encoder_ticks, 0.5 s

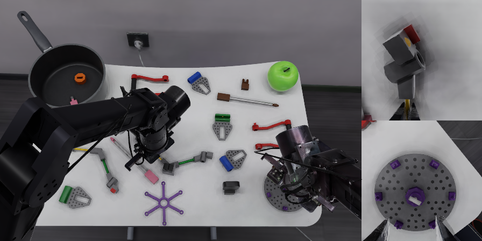R joints 16 78 34 -37 11 57, 216 -275 69, 15 -14 -98, -68 -74 0, 43. L joints -41 128 87 -47 -3 -88, 311 36 16, 0 1 -100, 73 -69 -1, 3. Camera 19 -13 841, 42 -2 -91, 0 -100 2
2233,2938,2431,1627,2174,2702,43,1582,3504,3037,1511,2015,1051,3

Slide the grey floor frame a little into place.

2233,2938,2431,1627,2174,2702,44,1577,3501,3031,1515,2014,1038,16
